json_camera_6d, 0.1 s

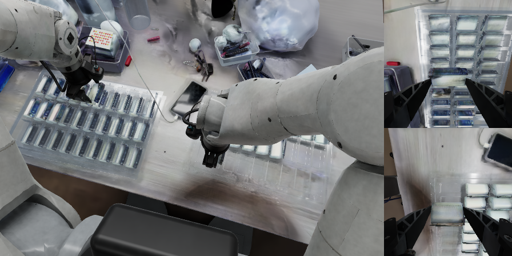R 71 72 728, 0 38 92, 27 -89 37, 68. L -328 -122 766, 0 38 93, -21 91 -37, 68. Camera 815, 0 -37 -93
{"right": {"position": [0.071, 0.072, 0.728], "rotation": [-0.962, -0.253, 0.107, 0.274, -0.889, 0.367], "gripper": 0.068}, "left": {"position": [-0.328, -0.122, 0.766], "rotation": [0.978, 0.193, -0.076, -0.207, 0.906, -0.369], "gripper": 0.068}}

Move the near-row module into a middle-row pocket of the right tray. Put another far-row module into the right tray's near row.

{"right": {"position": [0.100, 0.067, 0.694], "rotation": [-0.960, -0.261, 0.105, 0.281, -0.891, 0.357], "gripper": 0.056}, "left": {"position": [-0.294, -0.104, 0.723], "rotation": [0.978, 0.195, -0.076, -0.209, 0.907, -0.366], "gripper": 0.056}}
